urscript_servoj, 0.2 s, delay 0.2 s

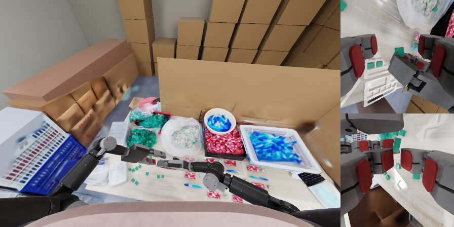R joints -90 100 -144 66 19 -27 -139, 376 71 102, 26 72 -64, 3 -67 -75, 13. L joints -101 -106 105 -71 -26 67 -23, 413 71 108, 14 -64 -75, 15 -74 66, 88. Torso joints 249. Base. Camera 79 -1 943, 69 -1 -73, -1 -100 1
servoj([-1.5749, 1.7479, -2.5047, 1.1501, 0.3311, -0.4660, -2.4208]) # right
rq_move(223) # right
servoj([-1.7614, -1.8473, 1.8389, -1.2395, -0.4519, 1.1659, -0.4093]) # left
rq_move(43) # left
set_torso([0.249])
set_base([0.000, 0.000, 0.0000])

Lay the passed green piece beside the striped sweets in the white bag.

servoj([-1.5975, 1.7247, -2.5044, 1.2315, 0.3088, -0.5087, -2.4003]) # right
servoj([-1.7624, -1.8236, 1.8256, -1.3202, -0.4637, 1.2406, -0.4200]) # left
rq_move(0) # left
set_base([0.000, 0.000, -0.0002])
